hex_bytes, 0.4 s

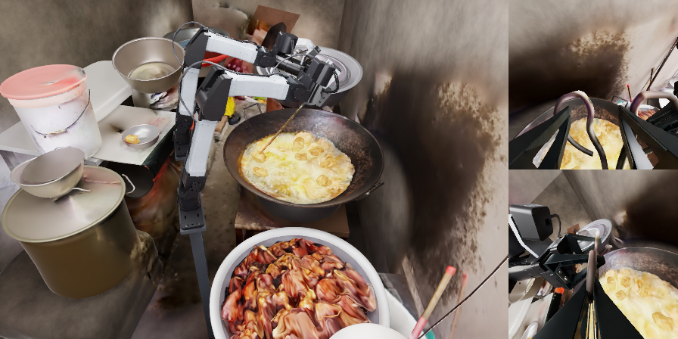R 218 511 1094, 25 26 93, 78 51 -35, 6. L 254 517 1162, 90 25 -37, -35 -11 -93, 65. Camera 948, 0 63 78, 100 0 0

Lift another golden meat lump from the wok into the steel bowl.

7DB7E27ED7FF8C57FAFFF8067E47F980F8017C350F
